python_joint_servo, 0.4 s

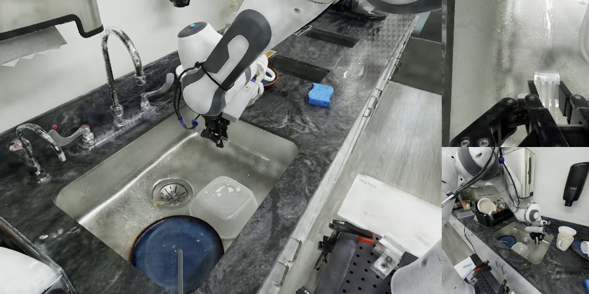R joints 10 33 -19 -113 -6 139 -11, 577 -126 -29, -13 -23 -96, -14 97 -21, 26. Camera 210 443 519, 42 -64 -65, -81 -58 5
arm.servo_j([0.181, 0.585, -0.334, -1.968, -0.099, 2.427, -0.186])
arm.gripper.move(0.026)

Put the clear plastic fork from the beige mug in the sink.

arm.servo_j([0.151, 0.736, -0.309, -1.881, -0.046, 2.502, -0.189])
arm.gripper.move(0.000)
